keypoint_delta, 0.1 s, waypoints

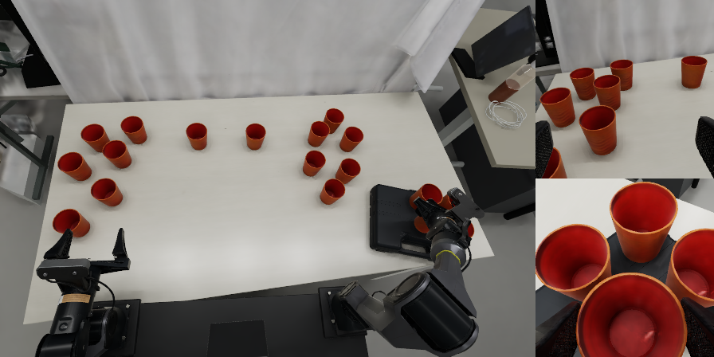R 564 709 250, 52 72 46, 65 1 -76, 68. L -314 664 160, -9 21 97, 99 9 7, 100. Camera 865, 10 90 43, 99 -11 0

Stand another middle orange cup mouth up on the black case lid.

R500524500527500469473500531 L500500500500499500500499500
